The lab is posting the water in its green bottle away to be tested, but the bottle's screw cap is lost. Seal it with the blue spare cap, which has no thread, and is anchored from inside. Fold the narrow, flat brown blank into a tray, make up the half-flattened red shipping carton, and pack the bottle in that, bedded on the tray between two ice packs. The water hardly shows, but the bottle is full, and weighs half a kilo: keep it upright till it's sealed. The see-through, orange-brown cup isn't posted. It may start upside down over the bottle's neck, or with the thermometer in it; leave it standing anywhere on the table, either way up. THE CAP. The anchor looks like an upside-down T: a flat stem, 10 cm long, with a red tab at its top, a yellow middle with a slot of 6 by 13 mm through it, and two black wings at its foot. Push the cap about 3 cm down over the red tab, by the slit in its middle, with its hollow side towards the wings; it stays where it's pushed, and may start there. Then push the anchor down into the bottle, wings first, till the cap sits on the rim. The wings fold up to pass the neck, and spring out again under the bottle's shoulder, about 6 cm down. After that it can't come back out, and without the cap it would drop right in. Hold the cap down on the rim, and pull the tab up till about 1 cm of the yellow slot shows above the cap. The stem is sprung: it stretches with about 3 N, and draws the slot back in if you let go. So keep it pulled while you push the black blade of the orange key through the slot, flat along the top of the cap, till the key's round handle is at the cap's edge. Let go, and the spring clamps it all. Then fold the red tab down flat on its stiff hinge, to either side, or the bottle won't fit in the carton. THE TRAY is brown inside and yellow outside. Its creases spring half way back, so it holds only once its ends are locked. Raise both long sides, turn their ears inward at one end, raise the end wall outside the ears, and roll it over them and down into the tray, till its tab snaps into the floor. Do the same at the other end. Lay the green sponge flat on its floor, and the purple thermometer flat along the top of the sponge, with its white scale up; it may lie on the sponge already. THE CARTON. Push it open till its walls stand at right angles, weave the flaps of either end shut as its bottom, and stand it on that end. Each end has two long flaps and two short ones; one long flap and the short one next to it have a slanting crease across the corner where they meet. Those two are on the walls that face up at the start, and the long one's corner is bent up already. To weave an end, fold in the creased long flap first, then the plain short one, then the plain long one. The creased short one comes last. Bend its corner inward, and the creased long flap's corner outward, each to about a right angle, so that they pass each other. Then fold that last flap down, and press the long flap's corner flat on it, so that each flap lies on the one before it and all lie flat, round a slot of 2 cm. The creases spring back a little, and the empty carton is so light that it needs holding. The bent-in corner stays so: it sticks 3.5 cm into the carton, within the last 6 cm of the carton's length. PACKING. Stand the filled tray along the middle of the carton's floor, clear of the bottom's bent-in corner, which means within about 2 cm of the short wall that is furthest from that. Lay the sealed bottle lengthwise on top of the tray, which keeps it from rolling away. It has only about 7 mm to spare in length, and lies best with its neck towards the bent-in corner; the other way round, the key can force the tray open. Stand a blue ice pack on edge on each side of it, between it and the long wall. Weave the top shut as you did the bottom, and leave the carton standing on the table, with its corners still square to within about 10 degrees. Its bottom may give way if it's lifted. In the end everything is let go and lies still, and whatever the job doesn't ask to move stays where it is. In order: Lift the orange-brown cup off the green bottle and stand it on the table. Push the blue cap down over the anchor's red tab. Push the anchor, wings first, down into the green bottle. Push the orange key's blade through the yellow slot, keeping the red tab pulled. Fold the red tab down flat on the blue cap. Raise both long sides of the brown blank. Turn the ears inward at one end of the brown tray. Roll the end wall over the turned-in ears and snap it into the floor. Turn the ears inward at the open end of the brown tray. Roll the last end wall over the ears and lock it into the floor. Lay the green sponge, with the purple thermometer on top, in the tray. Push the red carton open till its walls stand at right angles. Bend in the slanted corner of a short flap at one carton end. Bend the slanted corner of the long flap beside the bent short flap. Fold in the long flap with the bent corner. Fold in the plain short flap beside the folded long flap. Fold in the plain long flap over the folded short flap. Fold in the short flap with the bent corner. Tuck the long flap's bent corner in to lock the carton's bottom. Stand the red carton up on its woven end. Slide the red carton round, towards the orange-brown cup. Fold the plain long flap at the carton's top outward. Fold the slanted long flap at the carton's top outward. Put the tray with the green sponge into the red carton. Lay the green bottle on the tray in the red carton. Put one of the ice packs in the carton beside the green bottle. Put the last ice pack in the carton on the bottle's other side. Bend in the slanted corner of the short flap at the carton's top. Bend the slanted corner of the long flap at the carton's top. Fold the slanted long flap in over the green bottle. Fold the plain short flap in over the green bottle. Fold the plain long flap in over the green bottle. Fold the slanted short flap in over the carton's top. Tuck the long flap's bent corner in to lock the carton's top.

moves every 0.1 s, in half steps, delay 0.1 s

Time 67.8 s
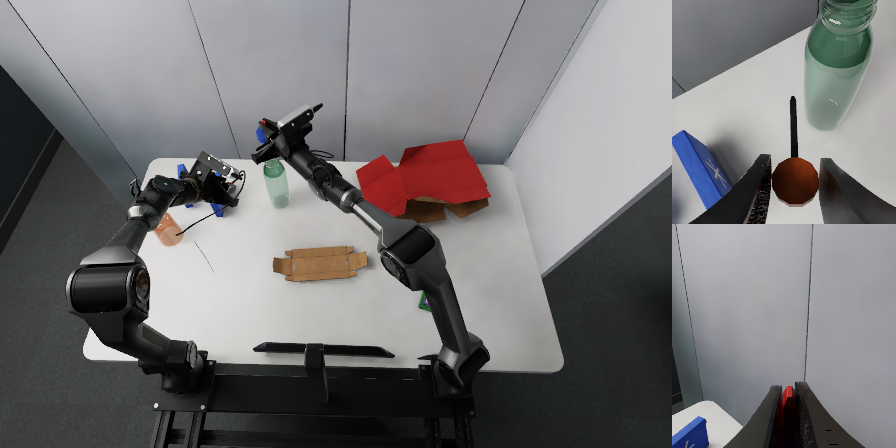C559 R454662419434499575575500566005 L430695398537569563585501448024

R500492494 L520466505506532492490
R500492494 L518468505506530492490
R500492494 L518466505508530492490
R500494494 L516472501506522492490
